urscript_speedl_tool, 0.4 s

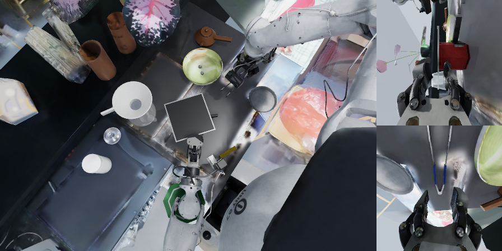R 240 825 445, 0 100 0, -70 0 72, 56. L 26 786 147, 10 0 99, 0 100 0, 28. Camera 885, 0 97 24, 100 0 0

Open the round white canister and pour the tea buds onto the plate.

speedl(in_tool([0.000, 0.000, 0.000, 0.00, 0.00, 0.00]), a=5) # right
rq_move(135) # right
speedl(in_tool([-0.046, -0.061, -0.083, -0.07, -0.28, -0.62]), a=5) # left
rq_move(44) # left
